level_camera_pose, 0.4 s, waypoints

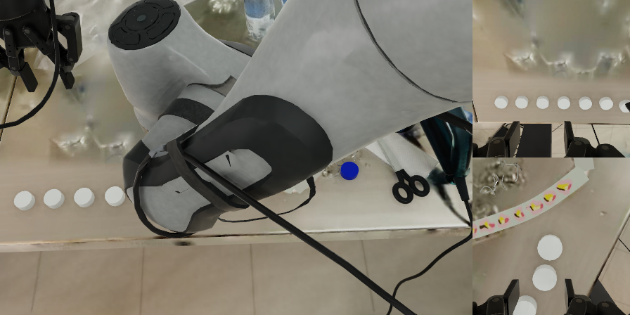R -114 656 304, 1 100 0, 40 0 -92, 52. L -308 500 399, 0 96 -26, 100 0 1, 50. Camera 700, -9 88 47, 99 10 0
R471664326501600500540500408052 L423625350500596474600500501050

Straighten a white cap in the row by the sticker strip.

R472671326500600499540499408052 L423625350500597474600500501050
